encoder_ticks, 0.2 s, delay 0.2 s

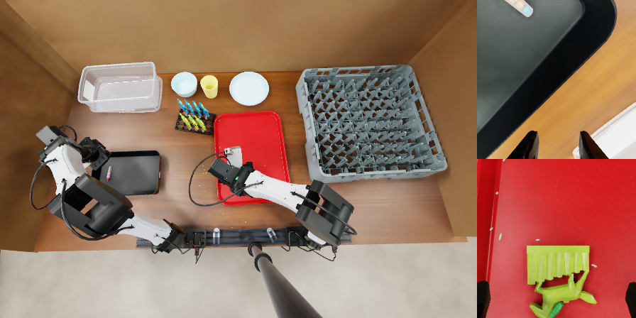R joints 57 104 63 -29 23 46, 260 39 58, 49 5 -87, 12 -99 1, 87. L joints 48 109 84 -48 15 -87, 319 529 112, 39 3 -92, 67 68 30, 28. Camera 29 30 895, 31 -1 -95, -2 -100 0
2696,3230,2761,1716,2312,2573,87,2599,3283,3001,1496,2224,1057,28

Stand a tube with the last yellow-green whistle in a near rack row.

2696,3230,2761,1716,2312,2573,87,2642,3278,3045,1418,2163,883,29
